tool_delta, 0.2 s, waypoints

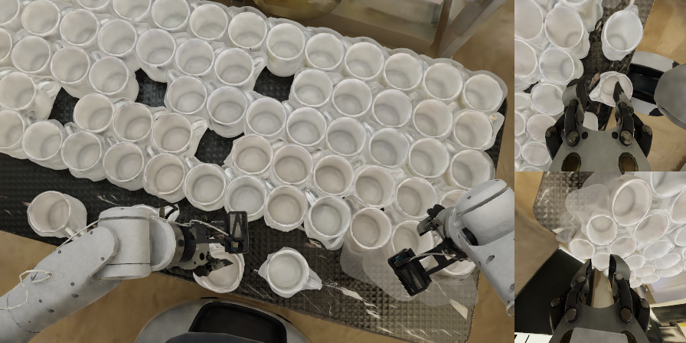R 319 938 66, 0 100 0, -53 0 85, 30. L -61 994 47, 57 82 2, 6 -2 -100, 45. Camera 1144, 0 98 19, 100 0 0

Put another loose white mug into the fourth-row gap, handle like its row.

R499500499500500499501 L517517519493495511499
